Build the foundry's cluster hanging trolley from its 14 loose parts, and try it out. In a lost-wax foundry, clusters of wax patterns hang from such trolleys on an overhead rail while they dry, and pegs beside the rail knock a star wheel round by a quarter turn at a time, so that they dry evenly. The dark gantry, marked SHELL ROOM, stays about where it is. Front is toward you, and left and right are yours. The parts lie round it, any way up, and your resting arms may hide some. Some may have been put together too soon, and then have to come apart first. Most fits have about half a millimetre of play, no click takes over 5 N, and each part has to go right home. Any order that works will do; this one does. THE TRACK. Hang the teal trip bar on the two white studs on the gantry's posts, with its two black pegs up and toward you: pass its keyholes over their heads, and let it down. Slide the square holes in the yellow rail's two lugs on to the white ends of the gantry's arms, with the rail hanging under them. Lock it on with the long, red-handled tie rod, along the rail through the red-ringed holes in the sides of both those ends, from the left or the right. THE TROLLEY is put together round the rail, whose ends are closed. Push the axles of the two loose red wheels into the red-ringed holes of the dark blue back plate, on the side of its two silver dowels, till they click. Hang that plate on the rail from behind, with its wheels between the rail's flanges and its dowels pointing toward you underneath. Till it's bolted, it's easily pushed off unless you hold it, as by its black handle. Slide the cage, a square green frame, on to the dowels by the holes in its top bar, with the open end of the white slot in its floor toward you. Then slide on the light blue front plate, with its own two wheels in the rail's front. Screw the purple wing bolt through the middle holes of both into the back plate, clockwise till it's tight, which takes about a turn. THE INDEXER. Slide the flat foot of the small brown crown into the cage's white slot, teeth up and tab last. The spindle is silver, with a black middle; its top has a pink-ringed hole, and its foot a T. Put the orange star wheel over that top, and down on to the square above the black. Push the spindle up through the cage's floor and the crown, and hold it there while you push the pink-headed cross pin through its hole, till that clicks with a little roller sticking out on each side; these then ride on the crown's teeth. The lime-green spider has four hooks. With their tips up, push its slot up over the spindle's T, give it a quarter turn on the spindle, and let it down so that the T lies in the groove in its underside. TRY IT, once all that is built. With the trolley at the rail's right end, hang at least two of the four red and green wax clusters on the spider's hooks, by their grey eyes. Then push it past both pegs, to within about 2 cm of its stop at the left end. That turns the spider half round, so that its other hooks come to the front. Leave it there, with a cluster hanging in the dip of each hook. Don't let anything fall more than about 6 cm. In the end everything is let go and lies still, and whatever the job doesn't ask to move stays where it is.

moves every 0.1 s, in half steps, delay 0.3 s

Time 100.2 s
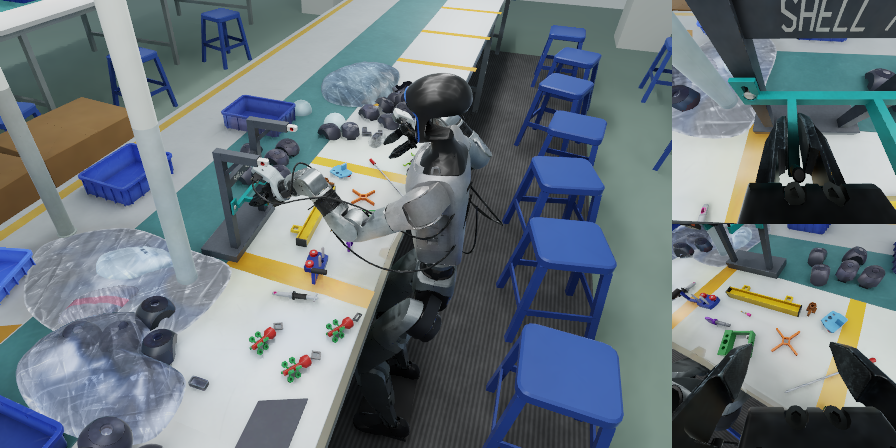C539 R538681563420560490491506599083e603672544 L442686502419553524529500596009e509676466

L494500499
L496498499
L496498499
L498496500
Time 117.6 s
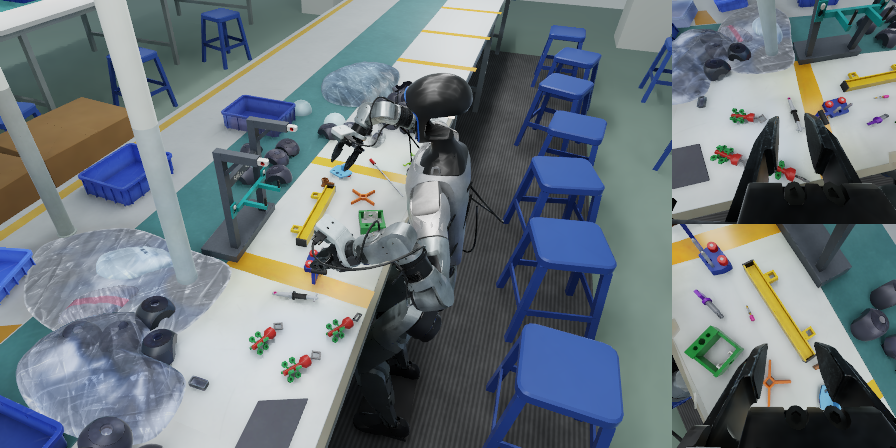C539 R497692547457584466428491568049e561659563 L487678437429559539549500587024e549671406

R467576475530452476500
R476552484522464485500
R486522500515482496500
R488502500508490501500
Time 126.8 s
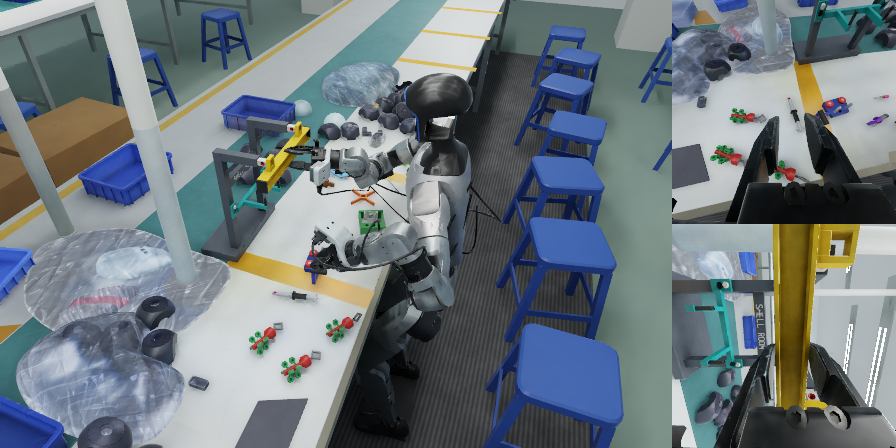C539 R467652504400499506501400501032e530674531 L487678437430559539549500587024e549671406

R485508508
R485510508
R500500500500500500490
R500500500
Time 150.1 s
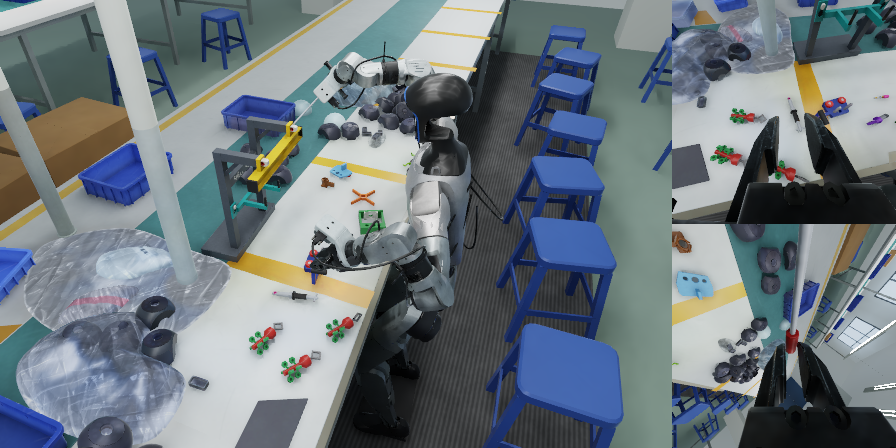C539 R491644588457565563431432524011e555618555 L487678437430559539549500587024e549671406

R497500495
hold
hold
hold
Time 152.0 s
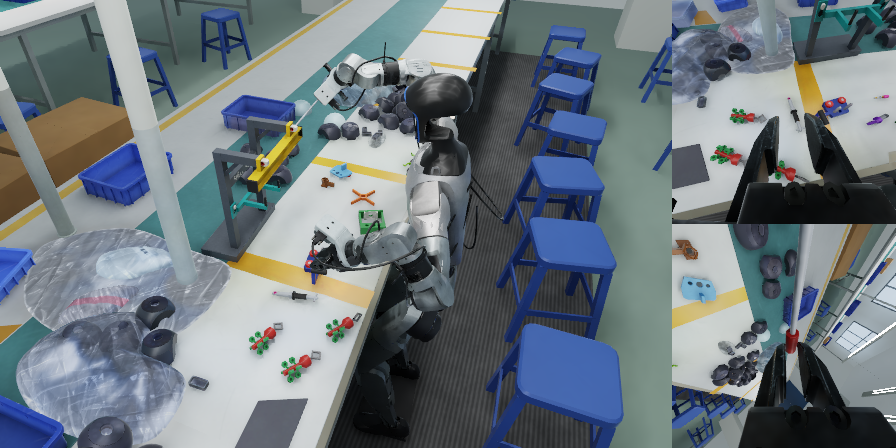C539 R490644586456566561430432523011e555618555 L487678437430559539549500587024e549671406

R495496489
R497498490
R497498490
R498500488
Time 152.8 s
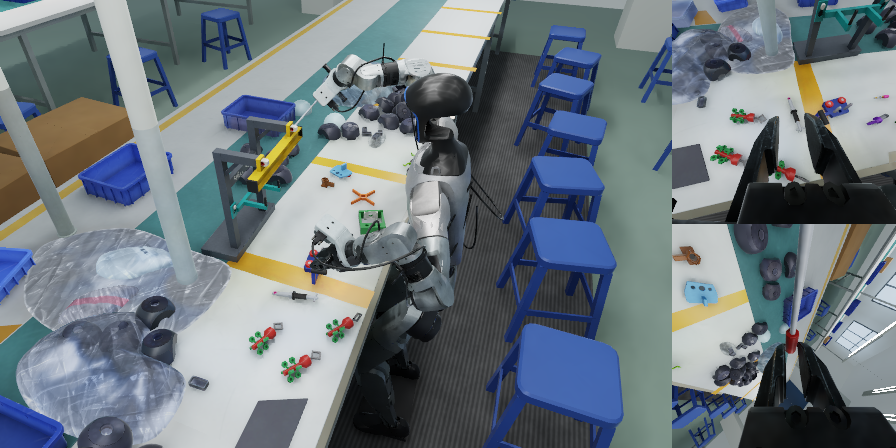C539 R490644583456566561431432523011e555617554 L487678437430559539549500587024e549671406

R497500490
R497500490
R495500489
R496500487
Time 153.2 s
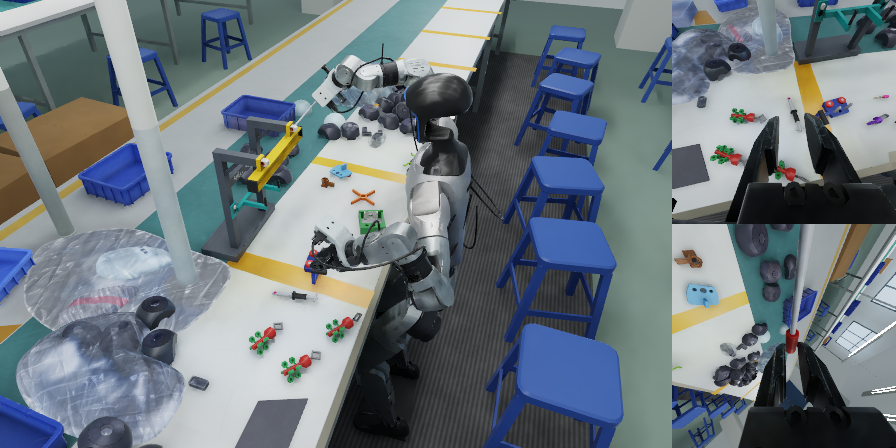C539 R489644582456566561430432523011e554617554 L487678437430559539549500587024e549671406

R496500487
R497500490
R499500492
R501500496
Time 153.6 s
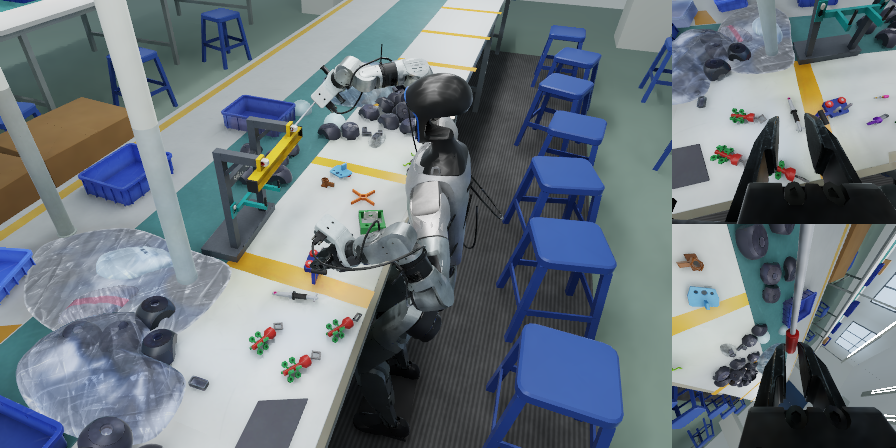C539 R489644581455566561430432523011e553617553 L487678437430559539549500587024e549671406

hold
hold
R495500479
R487498462
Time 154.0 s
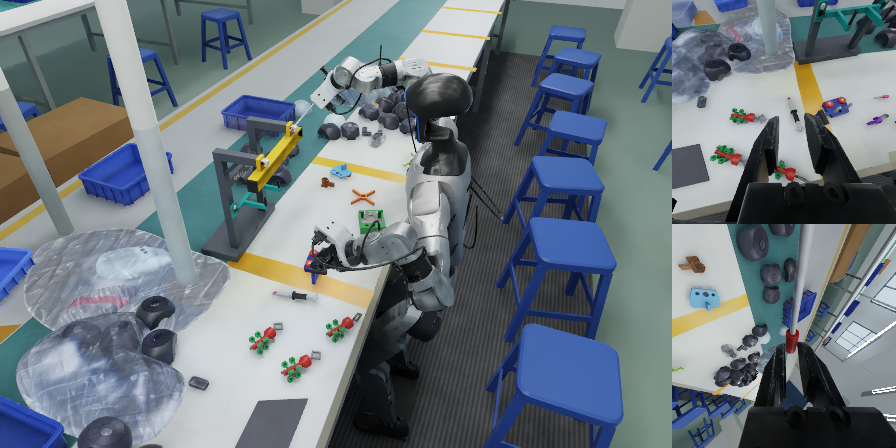C539 R488644580456566561430432523011e553616553 L487678437430559539549500587024e549671406

R483500451
R485500451
R486500454
R486500454
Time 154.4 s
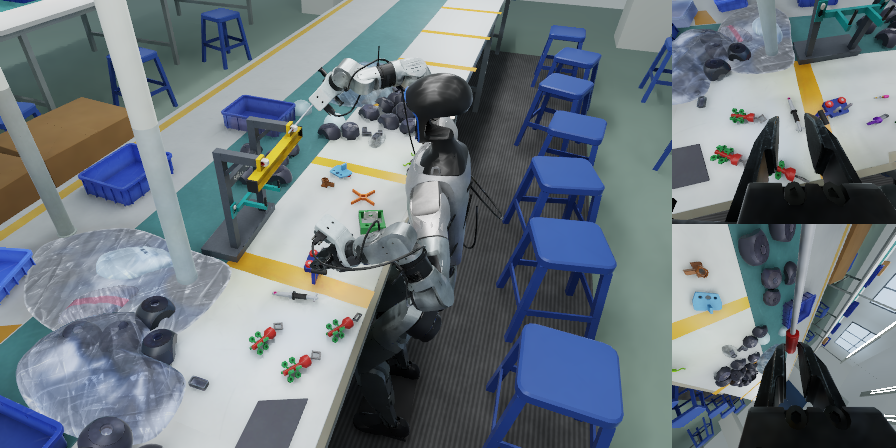C539 R487644575456566561430432522011e551615551 L487678437430559539549500587024e549671406

R486500454
R488500454
R488500456
R486500456
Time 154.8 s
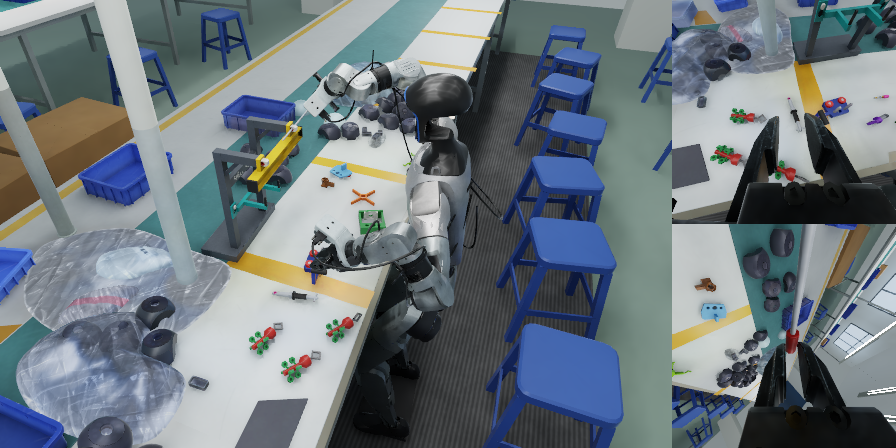C539 R484644566455565561430432521011e546614547 L487678437430559539549500587024e549671406

R486500458
R488500458
R492500471
R495500481
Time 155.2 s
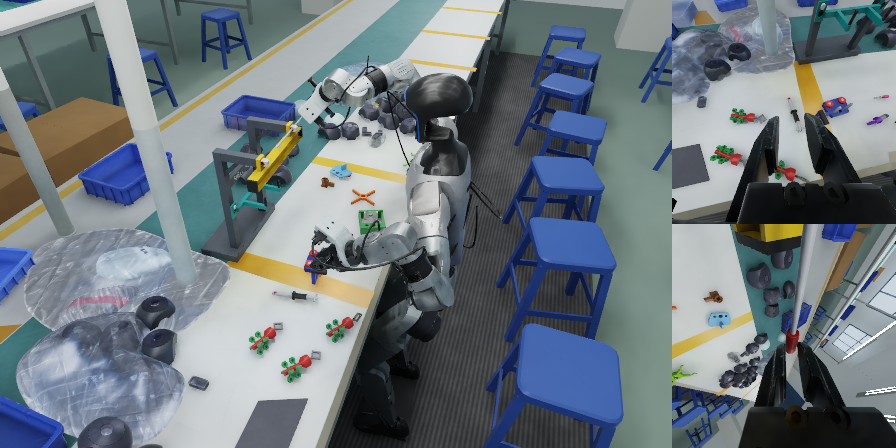C539 R481644557455565561429432520011e541613542 L487678437430559539549500587024e549671406

R496500487
R496498487
R496498487
R496498487
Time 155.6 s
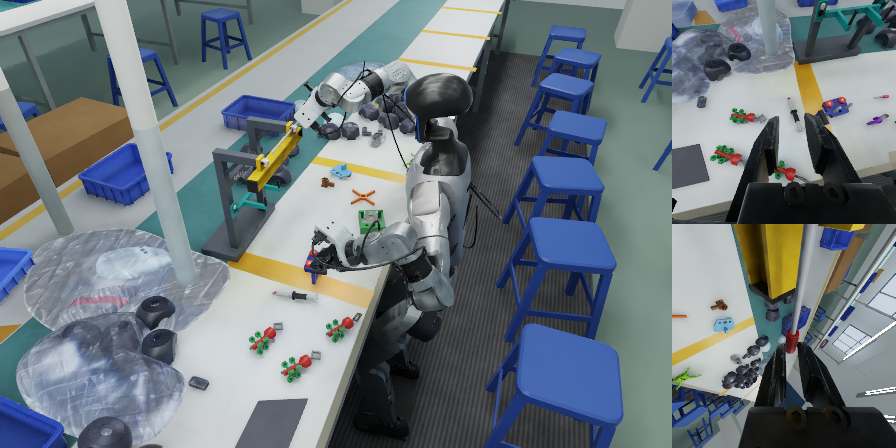C539 R479644550455565561429432521011e537612537 L487678437430559539549500587024e549671406

R497498493
hold
R501498506
R501498506
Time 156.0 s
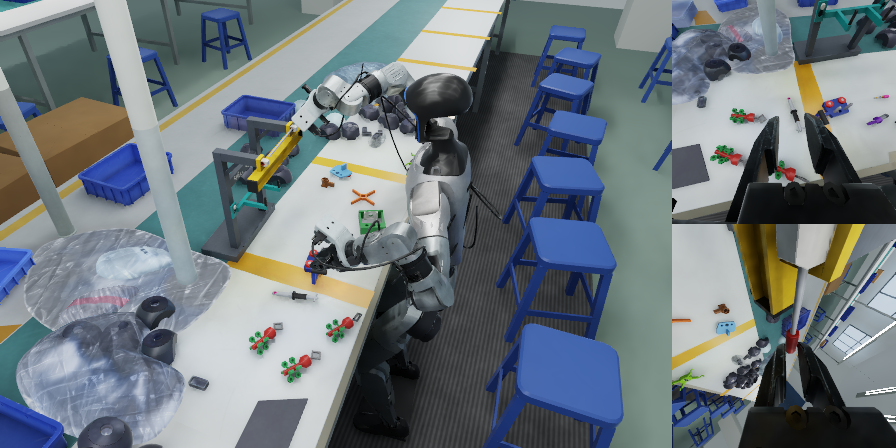C539 R477644547455565561429432521011e536613534 L487678437430559539549500587024e549671406

R501498506
R501498506
R501498506
R501498506
R501498504
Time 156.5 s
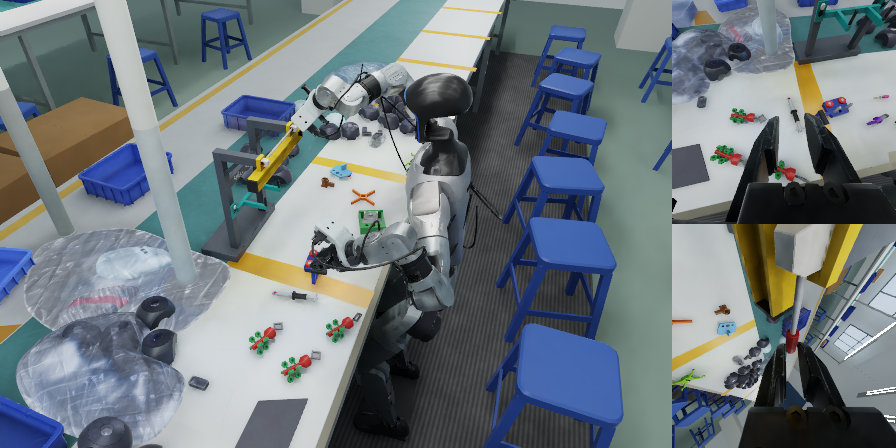C539 R477644547455566561430432522011e535613534 L487678437430559539549500587024e549671406

hold
hold
hold
hold
R499498496
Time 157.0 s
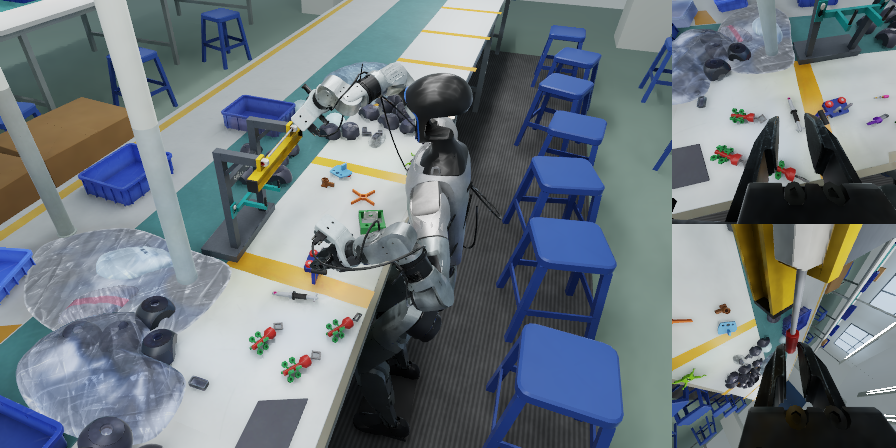C539 R478644547456566561430432522011e535613534 L487678437430559539549500587024e549671406

R497498492
R497500490
R496500487
R498500488
R496500485
R496500485
R496500483
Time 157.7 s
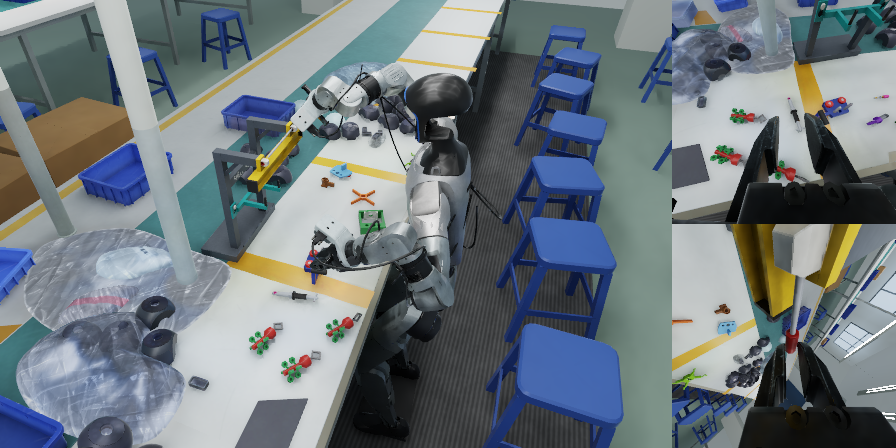C539 R477644546456565562430432522011e535613533 L487678437430559539549500587024e549671406

R498500486500498498490
R498500486
R498502486
R496502485
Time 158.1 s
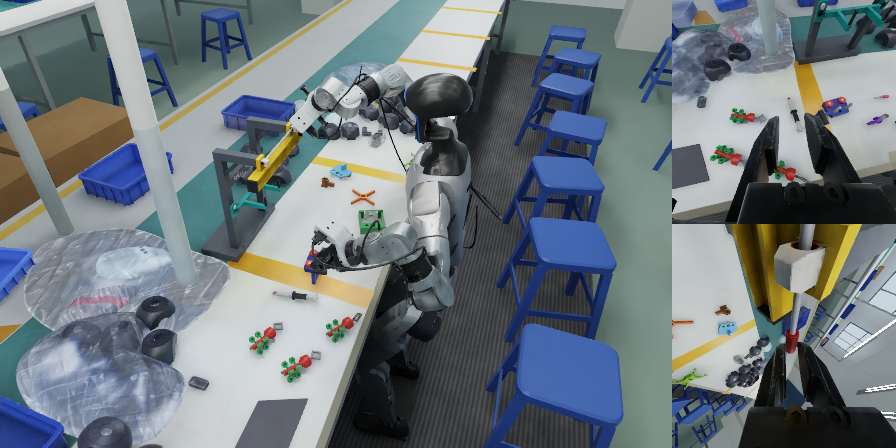C539 R477644545456565562430432521011e534613531 L487678437430559539549500587024e549671406

R496500485
R498500486
R498502486
R498502486
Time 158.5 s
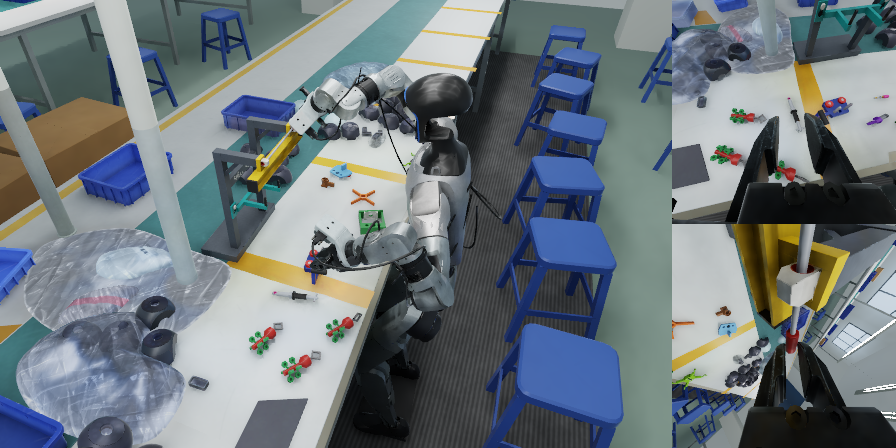C539 R476643543456564562430432521011e533613530 L487678437430559539549500587024e549671406

R496502485
R496500483
R495500481
R495500481
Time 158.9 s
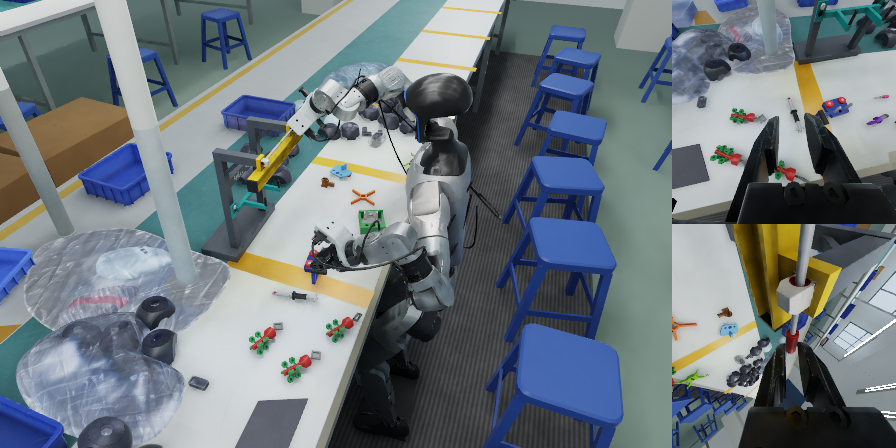C539 R476644542456565562430432522012e533613529 L487678437430559539549500587024e549671406

R495500479
R496500483
R496500483e503494482
R496500483e503494480
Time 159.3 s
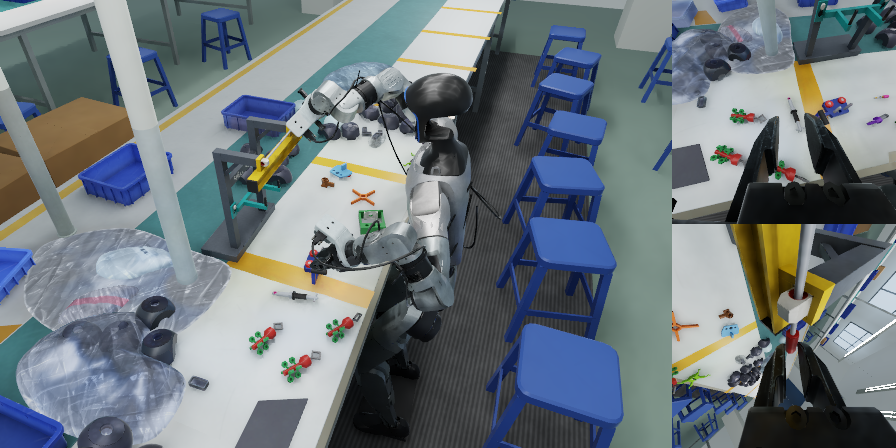C539 R475644540456565563430432522011e532613527 L487678437430559539549500587024e549671406

R496500485
R496500485
R496500485
R498500488
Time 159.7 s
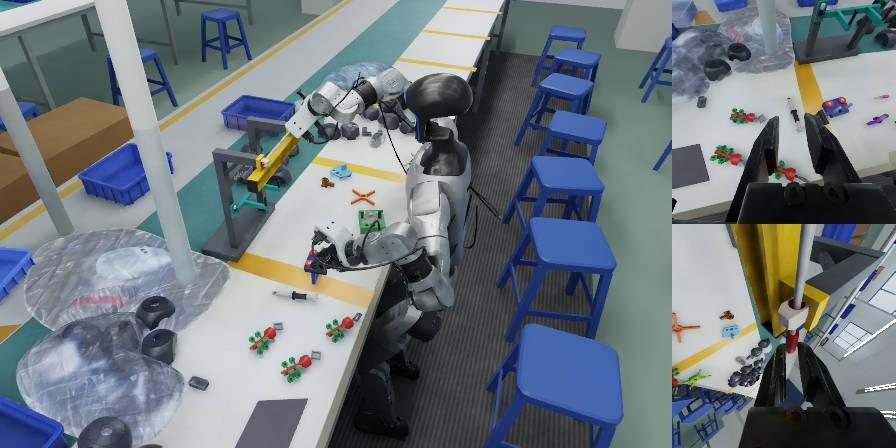C539 R475644538456565562430432522011e532613525 L487678437430559539549500587024e549671406

R498500486
R496500485
R496500485
R497500490
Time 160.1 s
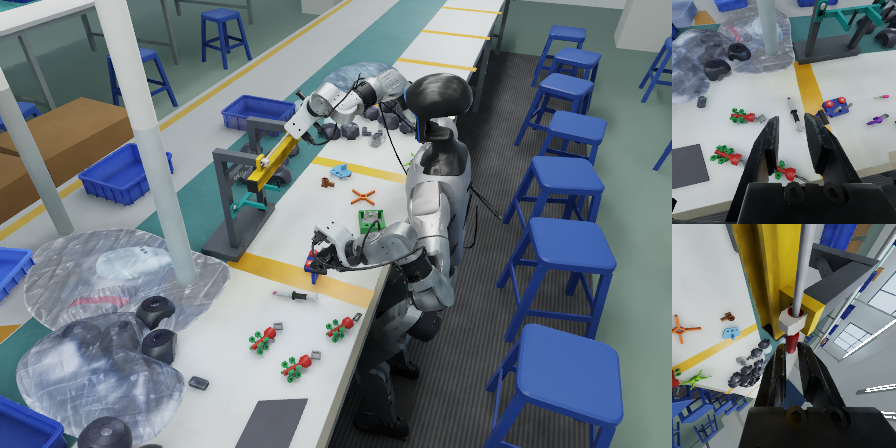C539 R474644537456565562430432522011e532613523 L487678437430559539549500587024e549671406

R499500492
R499500492
R499500492
R499500492
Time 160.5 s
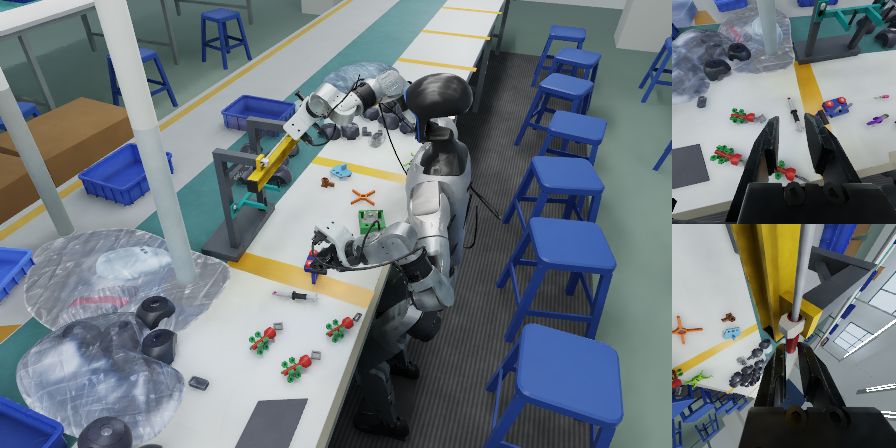C539 R474644536456565562430432522011e531613522 L487678437430559539549500587024e549671406

R499500494
R499498494
R499498494
R501500496
R502500498
R502498498500498500514
R500500498500498500510
R500500498498500500508
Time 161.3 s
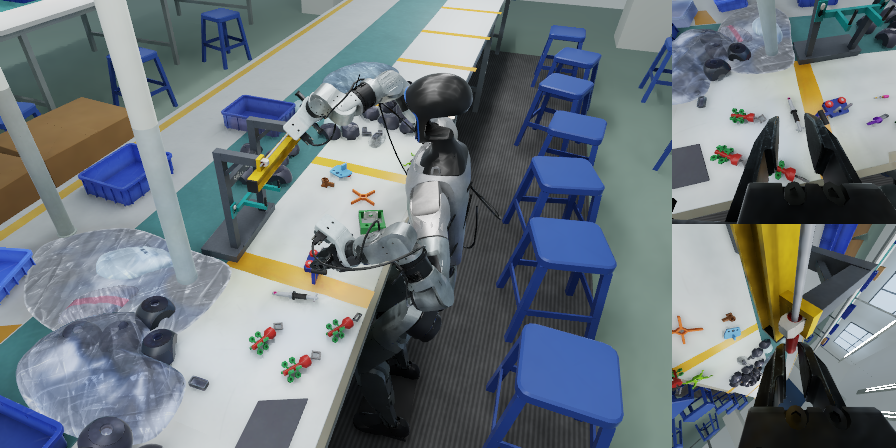C539 R474644536456565562430432522011e531613522 L487678437430559539549500587024e549671406

R501504504
R501504504
R501504504
R501504504
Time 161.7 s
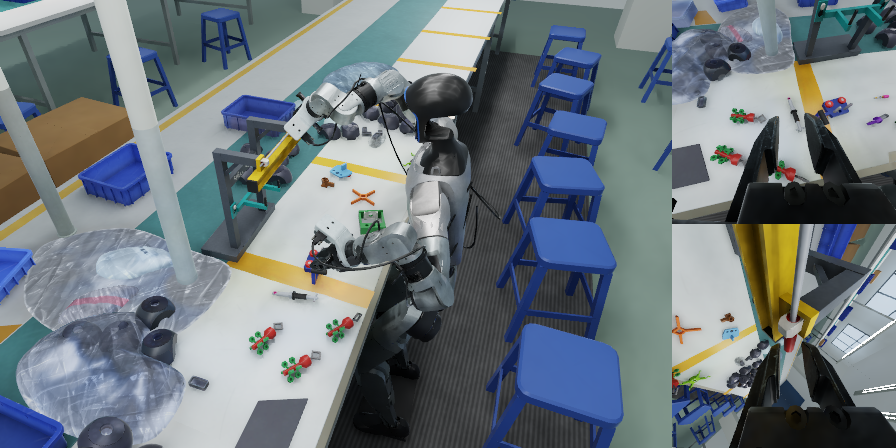C539 R474643535455565562430432520021e532612522 L487678437430559539549500587024e549671406

R501502504
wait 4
R507492491
R515482482
R525466469500498500500
R532462460498496498500
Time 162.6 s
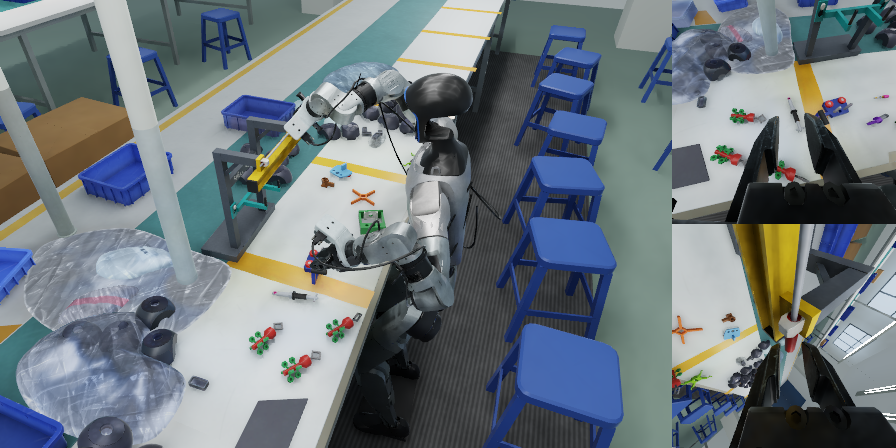C539 R474643535456565561430432522021e532612522 L487678437430559539549500587024e549671406

R540492475483486491500
R546528492466478483500
R554562502451468477500
R558580490449460474500
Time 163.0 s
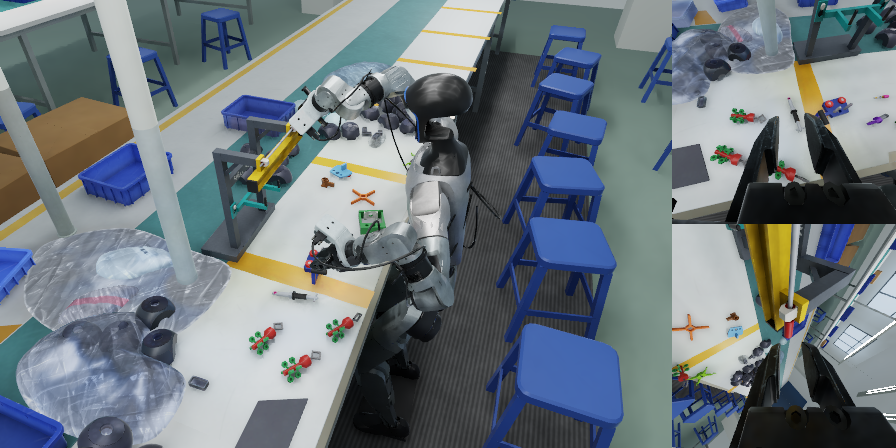C539 R479638531455567559430433523021e536609522 L487678437430559539549500587024e549671406

R565594483443456474500
R570600474441452473500
R577606469437452475500e565560596
R582606461439452477500e572562577
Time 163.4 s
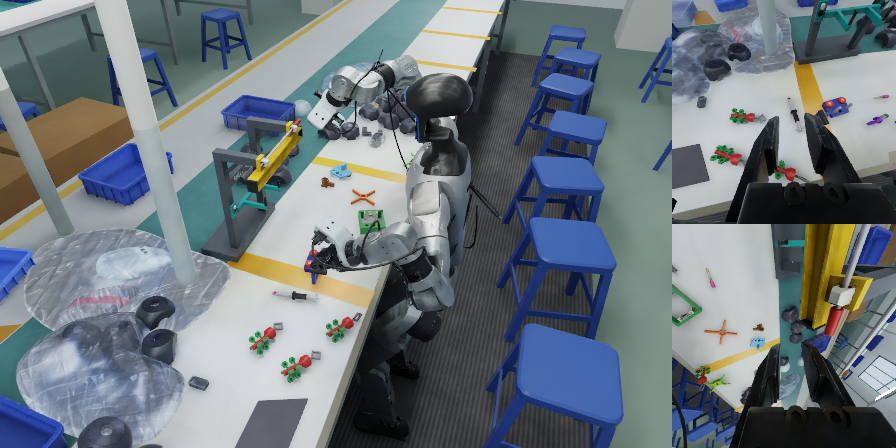C539 R489649534459586530419451531021e543610539 L487678437430559539549500587024e549671406

R585608460439454477500
R586612462441456477500
R586608464444458482500
R585604468447462486500
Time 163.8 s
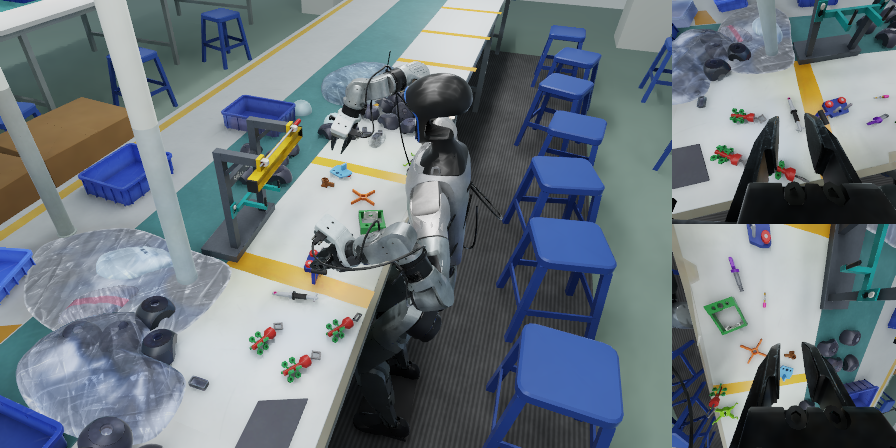C539 R503669533473595487407477528021e555621557 L487678437430559539549500587024e549671406

R584604476451464493500
R583602484452466495500
R578596489458470500500
R574588494463474503500
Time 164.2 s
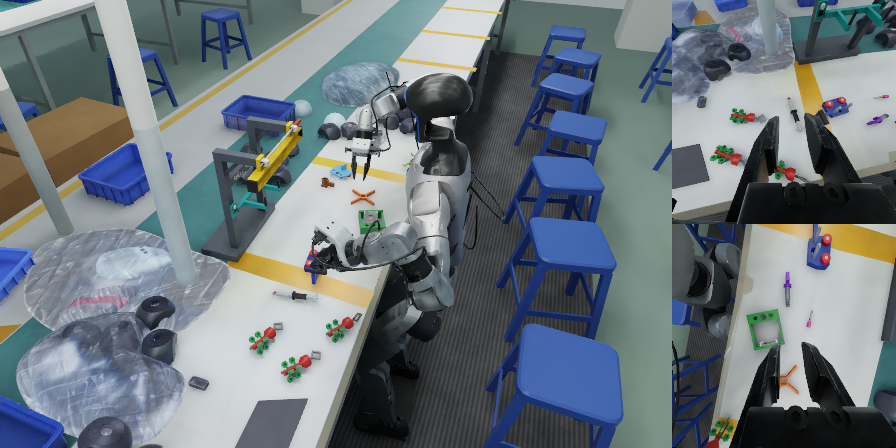C539 R519690530492588452401498515021e564632563 L487678437430559539549500587024e549671406

R555564498473480506500
R540544500481486507500
R519516497489492506500
R509504491493496503500
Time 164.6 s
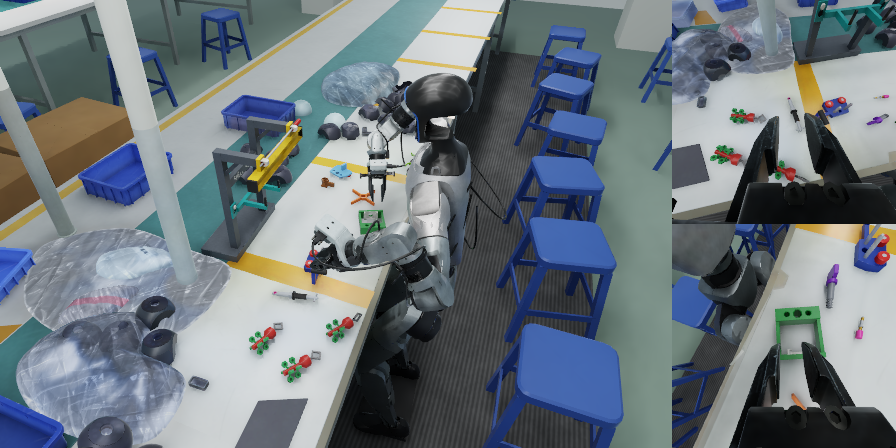C539 R533708530503575433400504500021e563640565 L487678437430559539549500587024e549671406

R502496488494498501500
R502496488494498499500
R502496488494498499500
R504496486
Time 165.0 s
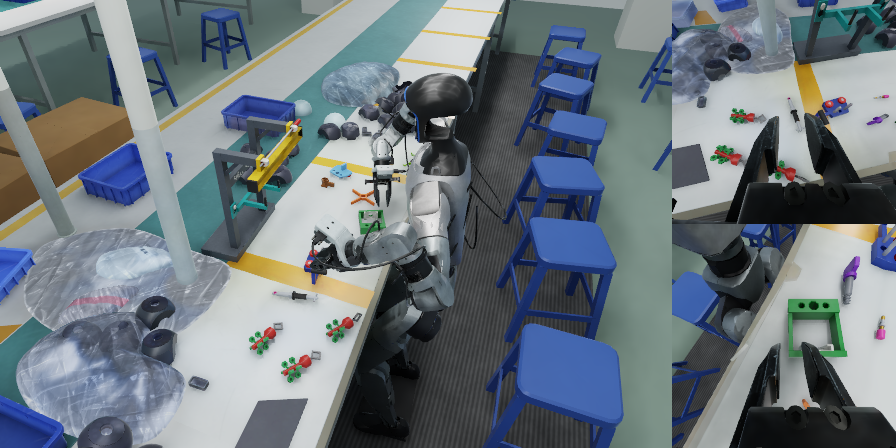C539 R536712532503572430400501496021e562644565 L487678437430559539549500587024e549671406

R502496488
R501496492
R499498496
hold
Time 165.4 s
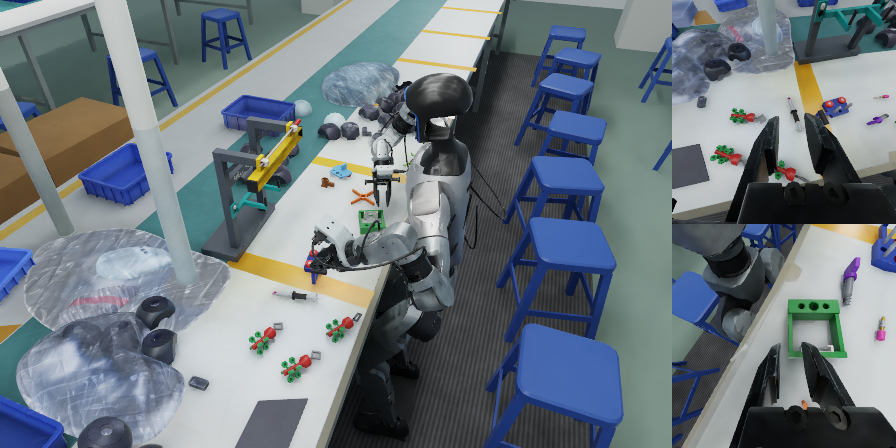C539 R536712531504571430400501495021e561644565 L487678437430559539549500587024e549671406

hold
hold
hold
R499510490
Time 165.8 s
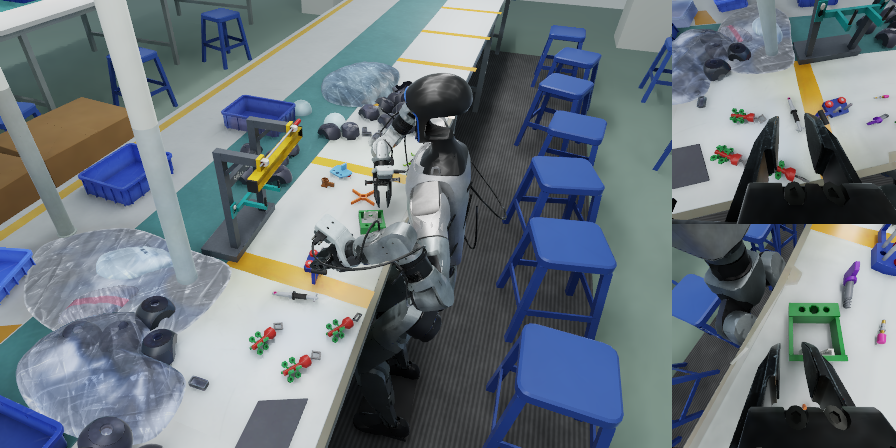C539 R536712530504570429400501495021e561644565 L487678437430559539549500587024e549671406

R499520480
R500532470
R502538470504500501500
R504540470
R504538472
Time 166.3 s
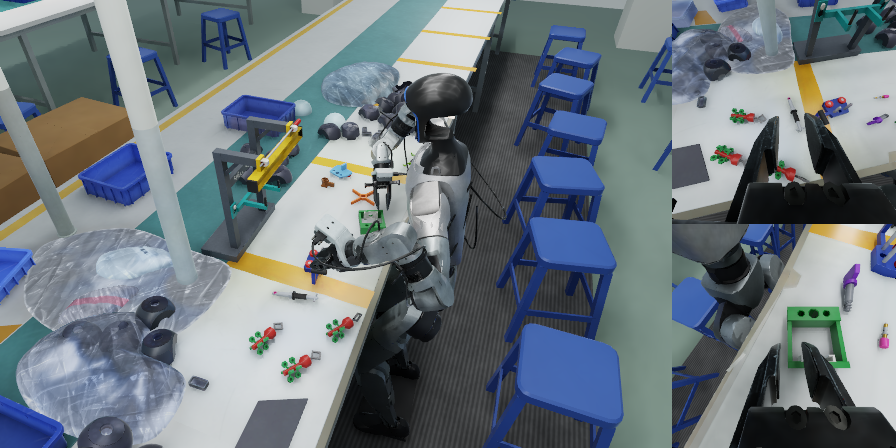C539 R536714528504569428400501496021e560646565 L487678437430559539549500587024e549671406

R503530478
R505524482
R503514492
R504508499
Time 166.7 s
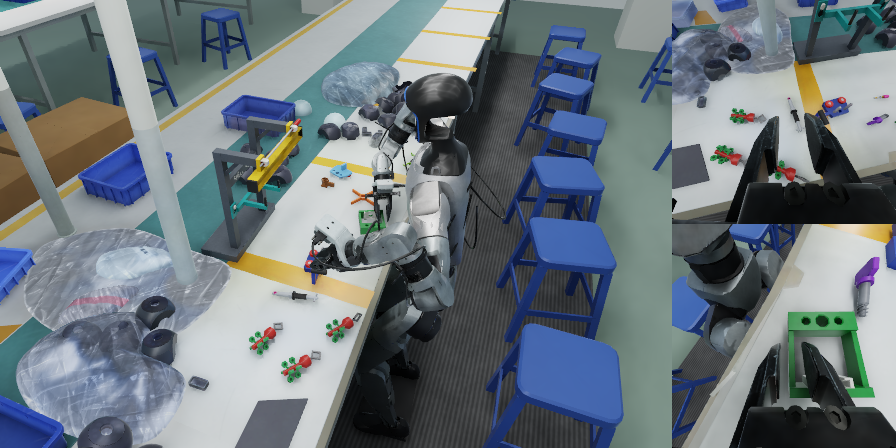C539 R536720521503570428400501496021e557650565 L487678437430559539549500587024e549671406

R504504503504498501479
R504504501502498500479
R504504501502498500491
R504502503502498500495
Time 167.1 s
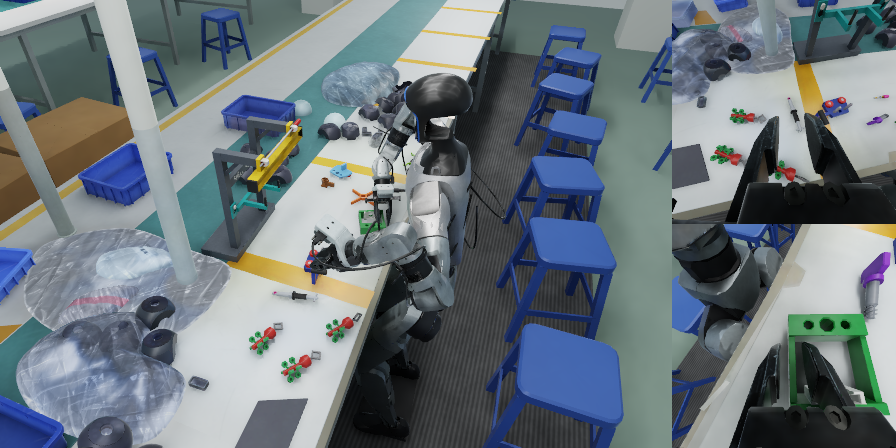C539 R536722520503570429400501497015e556651564 L487678437430559539549500587024e549671406

R504502503502498500495
R504502503502498498495
R502502502
hold
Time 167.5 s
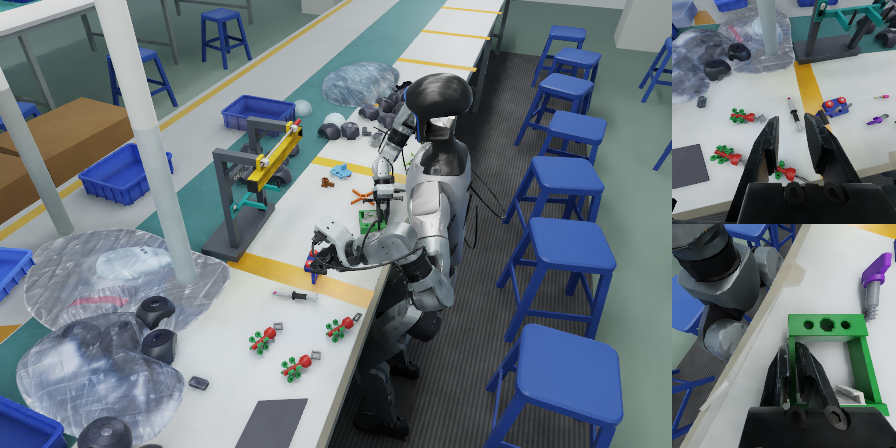C539 R536722520503570429400500496006e556651564 L487678437430559539549500587024e549671406

hold
hold
hold
hold
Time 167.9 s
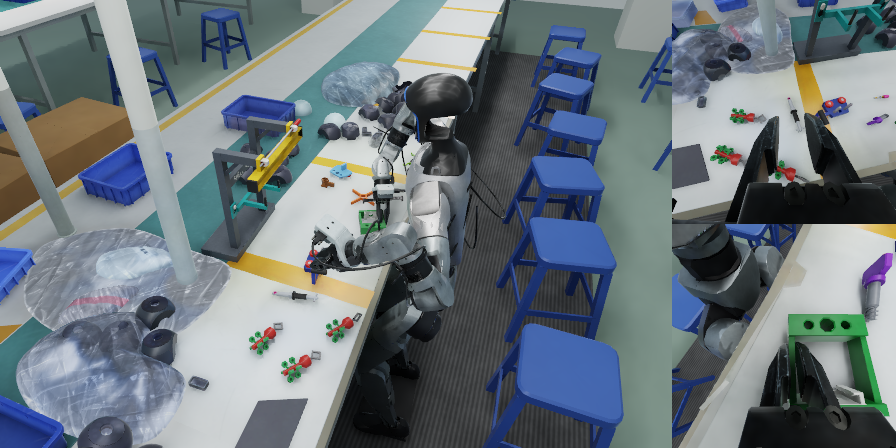C539 R536722520503571429400500496006e556651564 L487678437430559539549500587024e549671406

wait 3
R502492500
R502480500
R500460500500502500495
R495440493495502503495
R490436484491502505495
R492442483491500505495
R492462485492500503495
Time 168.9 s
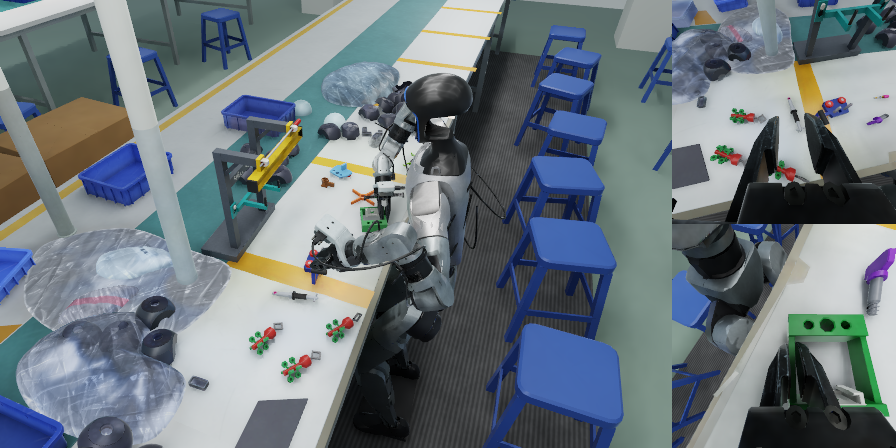C539 R537719522505573432400502496006e558648565 L487678437430559539549500587024e549671406

R492476487493500505495
R492486489493500505495
R490486488493500505495
R489488490495500505495
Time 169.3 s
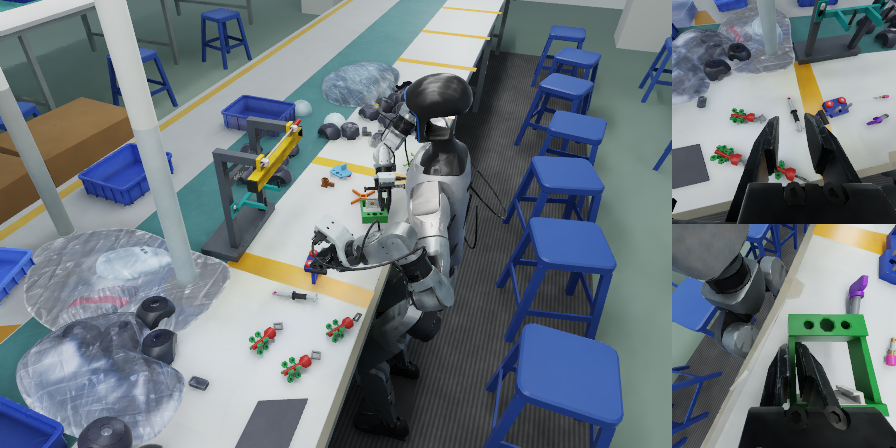C539 R537712522505572431400503496006e561643565 L487678437430559539549500587024e549671406

R489488490495500505495
R491490493495500505495
R493492495
R494496497
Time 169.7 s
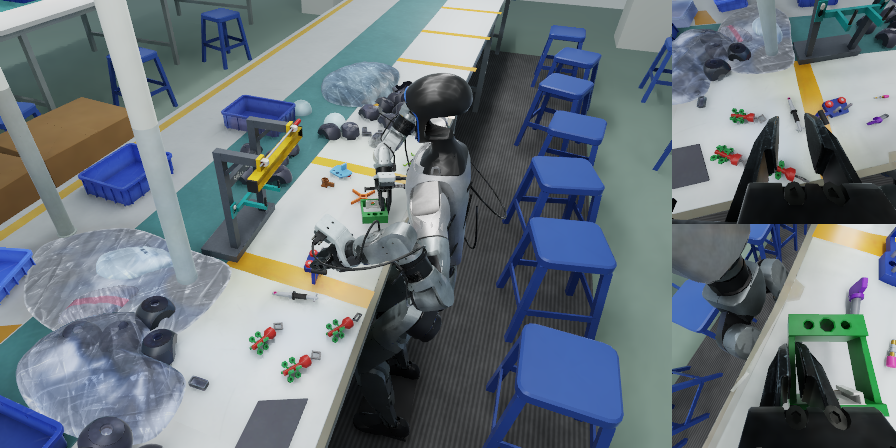C539 R537711521505571430400503496006e561643565 L487678437430559539549500587024e549671406

hold
hold
hold
Re524518503
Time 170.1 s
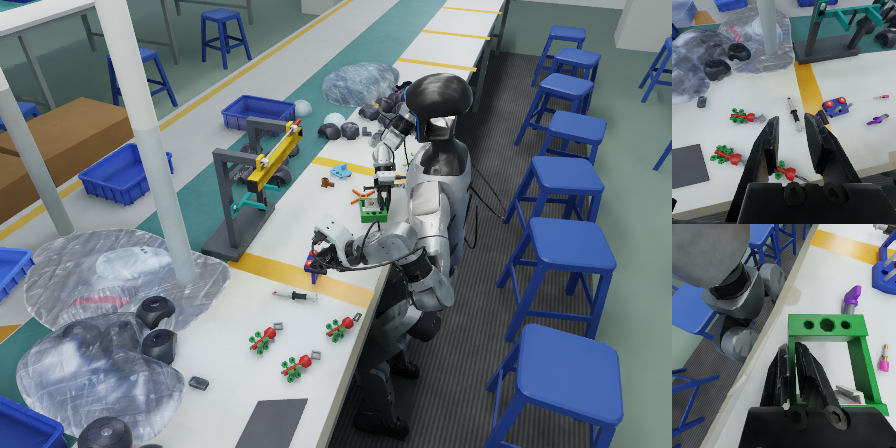C539 R536710520504570429400501496006e562643565 L487678437430559539549500587024e549671406

Re546538505
R493496503e558550502
R477488505504496513495e555554498
R475488508506496513495e551560493
R482492512507498507495e550564487
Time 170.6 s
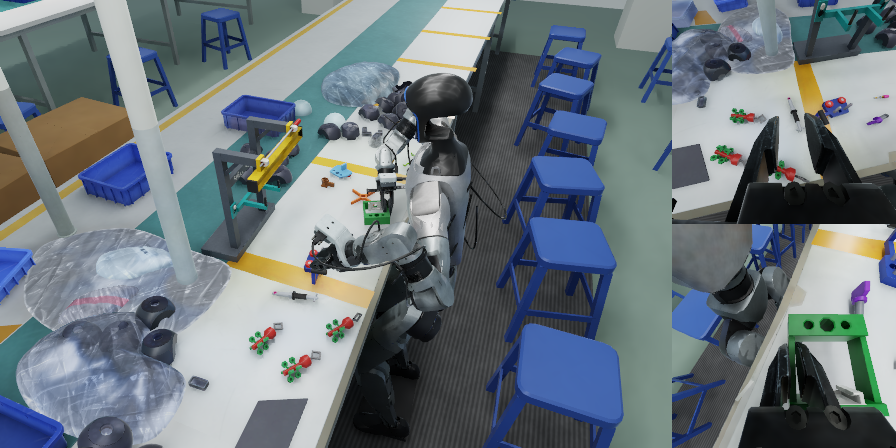C539 R539712519505568427400505498006e566647566 L487678437430559539549500587024e549671406

R490494515508500503495e542556486
R500498516506504499495
R508502515505506497495
R511504508501504494495
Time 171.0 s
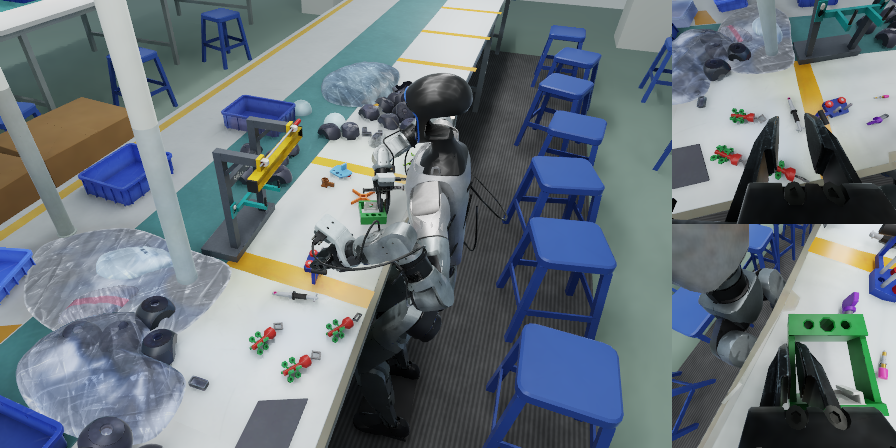C539 R535710518503568427400499495006e573657565 L487678437430559539549500587024e549671406

R512504504499504494495
R508502503
R504502503
hold
